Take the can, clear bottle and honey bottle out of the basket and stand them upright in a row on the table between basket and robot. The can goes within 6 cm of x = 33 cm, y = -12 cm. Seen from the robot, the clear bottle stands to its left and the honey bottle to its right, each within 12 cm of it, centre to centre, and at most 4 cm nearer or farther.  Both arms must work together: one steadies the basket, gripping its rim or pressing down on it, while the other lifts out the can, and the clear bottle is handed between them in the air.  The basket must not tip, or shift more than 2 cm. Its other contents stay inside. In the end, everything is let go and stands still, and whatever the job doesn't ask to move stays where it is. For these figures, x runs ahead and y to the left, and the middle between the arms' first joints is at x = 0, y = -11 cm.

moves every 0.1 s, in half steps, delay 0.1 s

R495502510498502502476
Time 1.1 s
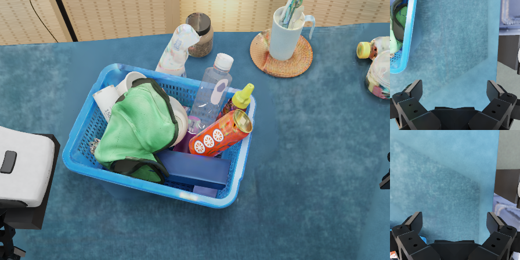C563 R565624279502600498502498400085e566537163 L442625280499600497497497400085e441537164

R491504519498506504476
R477510547493514510480
R464516570491520513489
R466518566489518511500
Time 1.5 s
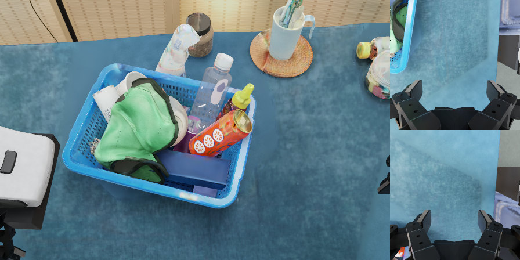C563 R564623281500600498500498400062e566537165 L442625280499600497497497400085e441537164

R463522576487520513500
R457524584485524515500
R450524593485526517500
R448524601485526517500
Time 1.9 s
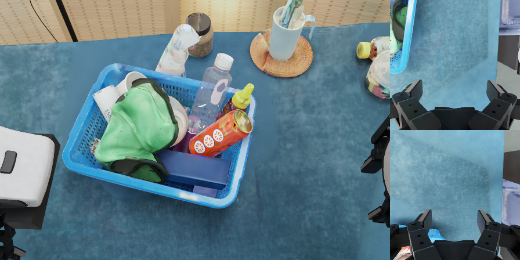C563 R560625291492600494490493401061e566532178 L442625280499600497497497400085e441537164

R446526603485526517500
R446528605483528517500
R448528605483528517500
R448528605483528519500
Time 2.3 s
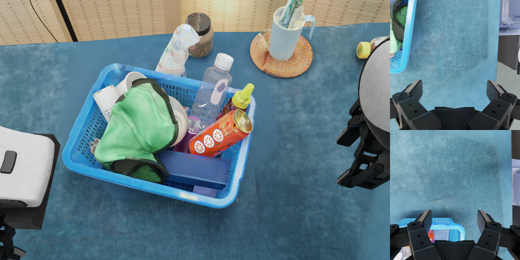C563 R553628304483598490479487403061e566530195 L442625280499600497497497400085e441537164

R448526603485528519500
R448526601483528519500
R448524601483526517500
R448524599483526517500
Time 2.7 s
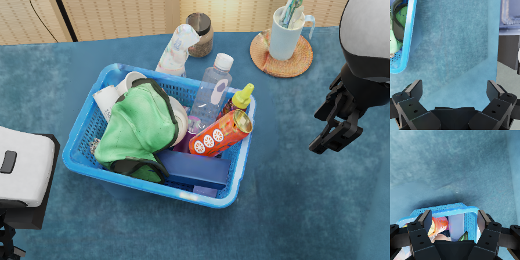C563 R546631317472595488467479408061e565531211 L442625280499600497497497400085e441537164

R448522599483526519500
R446522597481526519500
R448522597481526519500
R448522597481526519500
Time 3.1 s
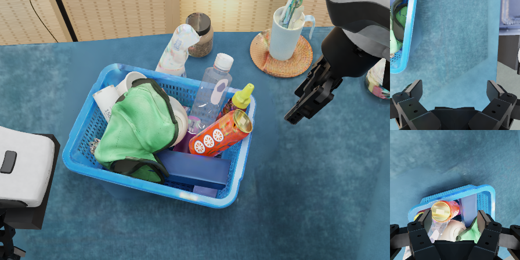C563 R540633331463592487458471414061e565534225 L442625280499600497497497400085e441537164

R448524599481526519500
R446524599483526519500
R446524599483526519500
R446522597483524519500
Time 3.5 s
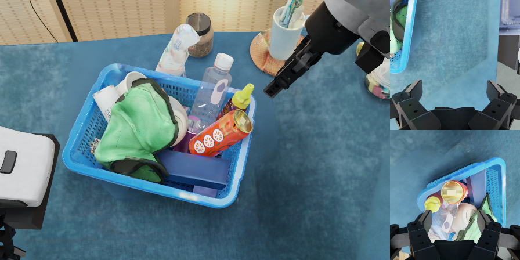C563 R532636346452587488449461423061e565541240 L442625280499600497497497400085e441537164

R448520591483522519500
R460516572485518515500
R466516564487516513500
R471512554487514511500
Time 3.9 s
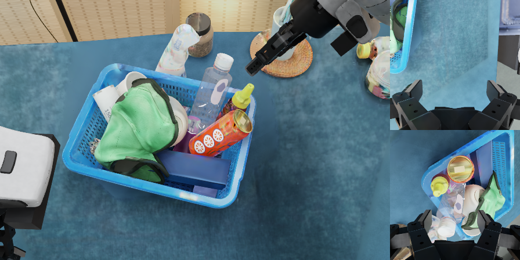C563 R527638355446583489445454430061e564547248 L442625280499600497497497400085e441537164

R473510548489512511500
R475508543489510511500
R478508537491510512500
R482508531491508510500
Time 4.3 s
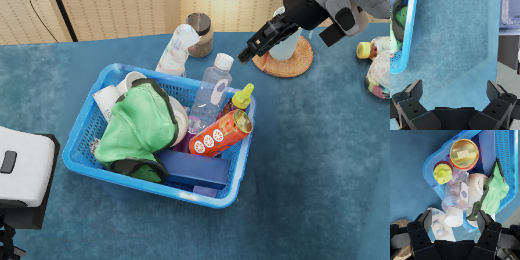C563 R524639362442581490443451435061e564551253 L442625280499600497497497400085e441537164

R484506527491506510500
R484506525492506508500
R484504525492506508500
R485506523492506508500
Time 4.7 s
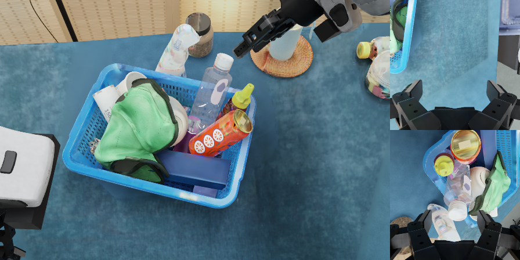C563 R522640365440579491442448437061e564554256 L442625280499600497497497400085e441537164

R487504517494504508500
R489504511494504508500
R492504508494502506500
R494502506494502506500
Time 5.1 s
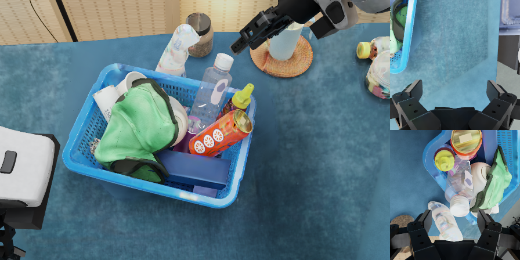C563 R521640367439579491441447438061e564555258 L442625280499600497497497400085e441537164

R494502506496502506500
R494502504496502506500
R496504504496502504500
R498504504
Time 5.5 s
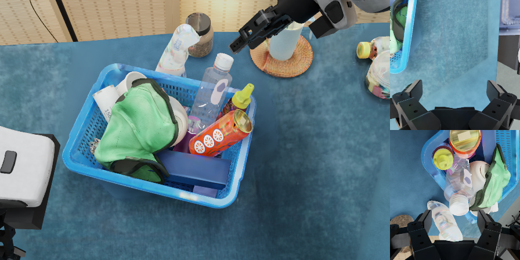C563 R521640367438578490442446440061e564556258 L442625280499600497497497400085e441537164

hold
hold
hold
hold
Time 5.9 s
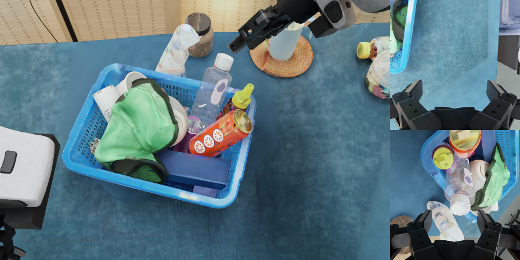C563 R521641368437577490442445440061e564557259 L442625280499600497497497400085e441537164

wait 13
R492504492
R483510487
R471522484502500500500
R465532484
R465534486
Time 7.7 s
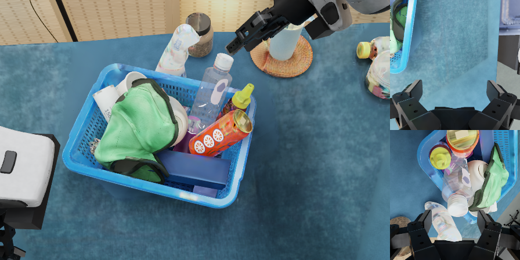C563 R519642367437577489442444440061e564557259 L442625280499600497497497400085e441537164

R473528490
R480524495
R484520497506502498500
R486520499506502498500
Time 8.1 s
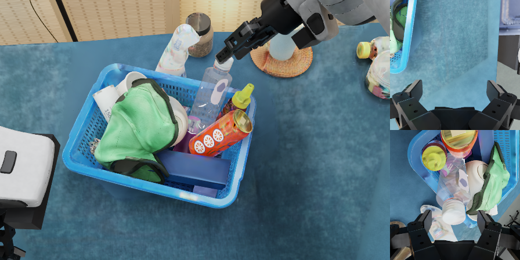C563 R515646365437577488442444441061e563557259 L442625280499600497497497400085e441537164

R486522499
R486520499
R486520501
R486520501
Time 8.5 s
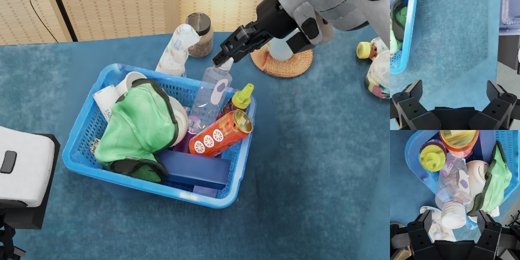C563 R513647365437577489442444441061e562557259 L442625280499600497497497400085e441537164

R490518503
R492514504
R494512504
R496512506
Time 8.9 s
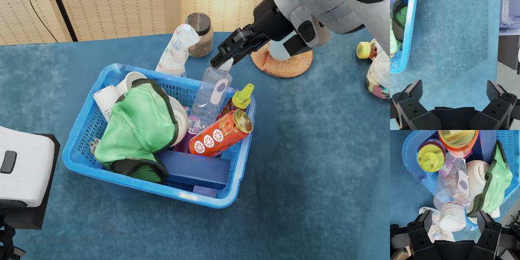C563 R512648364437577489442444441061e561557259 L442625280499600497497497400085e441537164

R496512506
R496512506
R496510504504498500460
R496506502504498500460
R498504502502498500460
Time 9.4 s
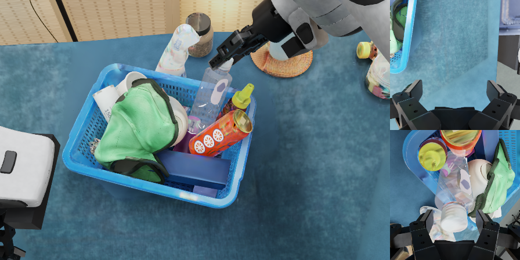C563 R512649365437577490442445440053e561557259 L442625280499600497497497400085e441537164

R500502502502500500460
R502500500500500500461
R502500500500500500468
R502500500500500500468
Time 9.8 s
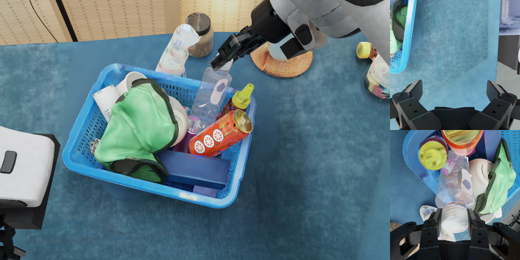C563 R511650365437577491442446440032e561557259 L442625280499600497497497400085e441537164

R502500500500500500468
R502494500
R504488502
R506468504
R508448504
R510418503
R512396497
R513398491
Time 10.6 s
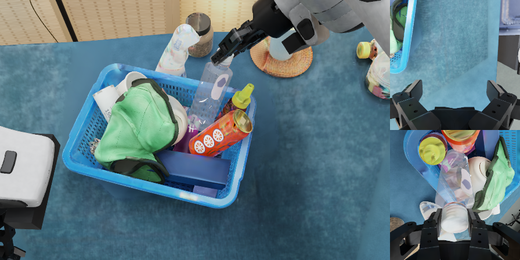C563 R512645366437577492442447438032e561556258 L442625280499600497497497400085e441537164

R511394481
R510396473494500498490
R512398469494498498490
R511404455500494498490 L508498506500500496500
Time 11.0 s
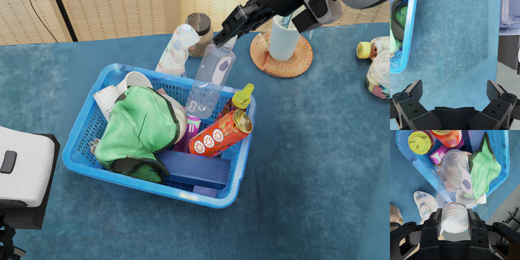C563 R512631365436576493443447437032e562551254 L442625280499600497497497400085e441537164

R509410442506488498490 L517496513500500492500
R505436424516480499490 L540492532501498482500
R500460404524472501490 L563490550500498472500
R499480416518478501490 L553494545499500476500
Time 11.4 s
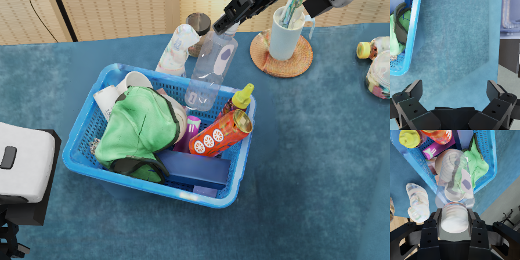C563 R511619360435576494448450430032e562546247 L445624282503600498498498400085e441537165

R495492420520478503490 L557496553498500474500
R493494423524478505490 L563494560498500472500
R492496427524480505490 L565494560500500470500
R493494423526478506490 L570492564500500468500
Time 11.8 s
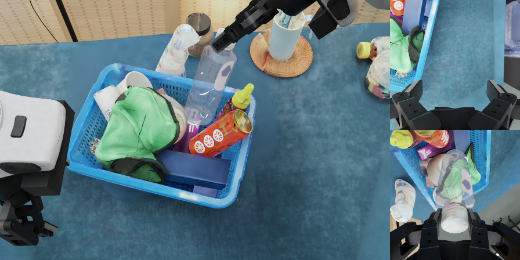C563 R509618351435575494459458419032e562540239 L453622288516599499500499400085e439534172

R493490419528476506490 L574492569500502466500
R495488424526478506490 L568492564500502468500
R493488421528478508490 L570492568500502468500
R493488421528476508490 L574492571500500466500
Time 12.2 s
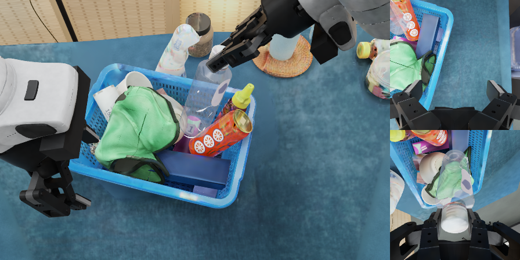C563 R507618342432574495471468410032e562536231 L464620297531595500500500400085e437532180

R494490426526478506490 L568492566500500468500
R493492423528478506490 L570492568500500468500
R491490423530476506490 L572492570500500468500
R492490427528478506490 L568492566502500470500
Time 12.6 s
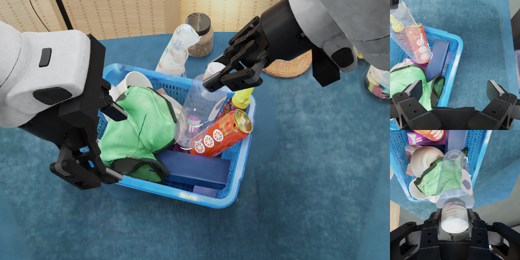C563 R504618332429571497486481403032e562533221 L476618306548588500502499400085e437530190

R492490425528478506490 L572498566502500470500
R490490425528478506490 L576504567502500470500
R493492442522484503490 L557508553501502478500
R495492452516488501490 L554524543501502484500
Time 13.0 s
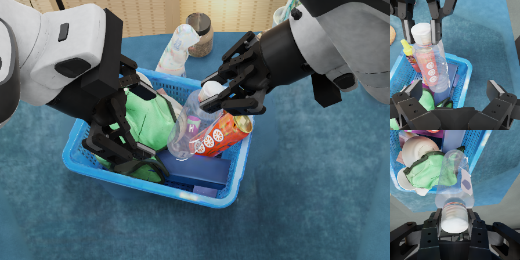C563 R503617323427568498497494400032e562531214 L486617313560580501503499400085e438530198

R494492462514490501490 L554536537503502488500
R496492472510492501490 L554546527503502490500
R495492480506496500490 L553550519502502494500
R497492486 L545548515
